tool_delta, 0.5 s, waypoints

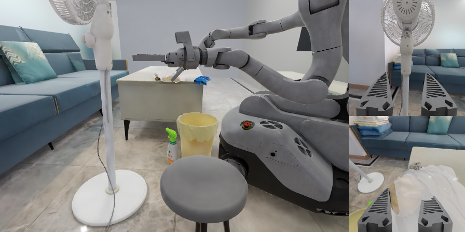R -17 184 1261, -71 71 -6, -9 0 100, 109. L -143 27 728, -100 0 -8, -8 0 100, 118. Camera 687, 0 35 94, 100 0 0

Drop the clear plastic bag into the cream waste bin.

R544486443500500500479 L500500500500500500502
